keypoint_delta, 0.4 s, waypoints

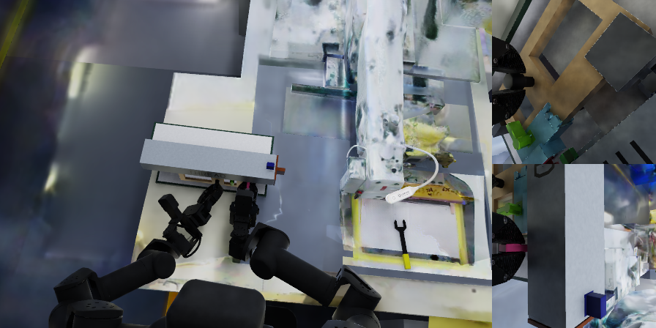R 22 1273 428, 12 51 85, 99 -1 -13, 10. L -87 1358 447, 45 35 82, 70 -71 -8, 20. Camera 1441, 1 93 37, 100 -1 0

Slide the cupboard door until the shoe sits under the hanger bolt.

R506499498505499499486500502 L505500499490513500518485497
